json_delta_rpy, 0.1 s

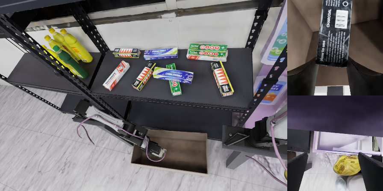R 112 -678 222, 84 0 -54, 2 -100 3, 87. L -34 199 -499, 5 9 -99, -98 19 -3, 46. Camera -224 -226 732, 42 38 -82, 25 -92 -30

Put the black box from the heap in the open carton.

{"left": {"position": {"x": 0.2, "y": 0.1, "z": -1.8}, "grip": 0.01}}
